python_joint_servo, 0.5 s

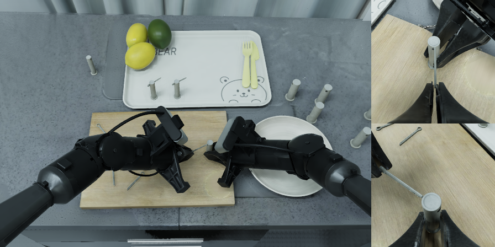R joints 22 97 -52 80 36 -111, 330 -33 37, 31 73 -61, 92 -38 1, 12. L joints -32 87 -58 -41 30 57, 303 21 79, 35 -60 -72, -87 -50 -1, 2. Camera 5 11 705, 51 2 -86, 3 -100 -1
right.servo_j([0.391, 1.693, -0.909, 1.403, 0.621, -1.936])
right.gripper.move(0.012)
left.servo_j([-0.560, 1.520, -1.017, -0.713, 0.527, 0.997])
left.gripper.move(0.002)

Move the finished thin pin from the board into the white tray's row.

right.servo_j([0.391, 1.697, -0.907, 1.401, 0.623, -1.937])
right.gripper.move(0.000)
left.servo_j([-0.565, 1.534, -1.024, -0.713, 0.518, 0.995])
left.gripper.move(0.000)
